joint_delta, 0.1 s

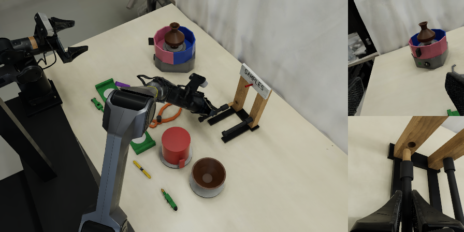R joints 45 134 -84 -75 49 87, 471 -88 57, 72 -32 -61, 1 -88 47, 11. L joints 2 -2 1 5 17 13, 180 310 214, 97 6 -22, 0 -96 -28, 100. Camera 48 -518 870, 30 48 -82, 85 -52 1

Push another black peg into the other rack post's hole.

R490497496498497494489
